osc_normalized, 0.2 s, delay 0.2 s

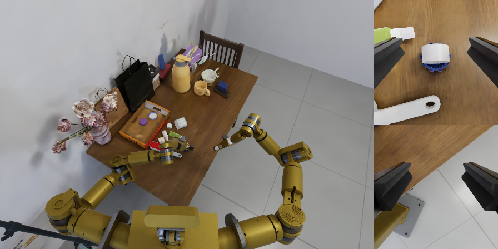R 496 -245 135, 25 18 -95, 42 -91 -6, 64. L 554 -32 76, 49 -29 -82, -52 -86 0, 78. Camera -124 -40 1334, 55 1 -83, 3 -100 1

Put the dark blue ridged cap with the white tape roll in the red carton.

[0.000, 0.000, 0.000, 0.000, 0.000, 0.000, -0.41, 0.007, 0.013, -0.055, 0.002, 0.002, 0.028, -0.76]
